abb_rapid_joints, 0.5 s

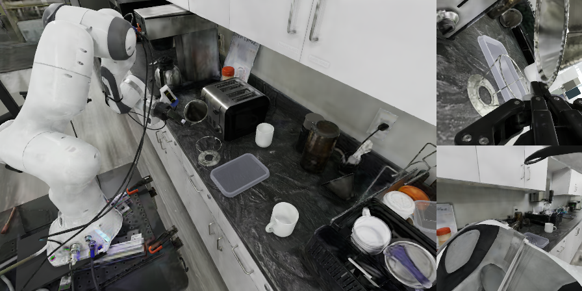R joints 38 41 20 -113 -69 77 -80, 440 220 131, 47 -87 -17, -41 -38 83, 3. Camera 142 -536 719, 38 64 -66, 85 -52 -1
MoveAbsJ [37.7,40.8,19.7,-112.7,-68.8,76.8,-80.3], vmax, fine, tool0;
g_MoveTo 2.8;

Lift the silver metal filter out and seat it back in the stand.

MoveAbsJ [40.4,39.7,10.0,-114.0,-73.6,80.9,-8.4], vmax, fine, tool0;
g_MoveTo 0.0;
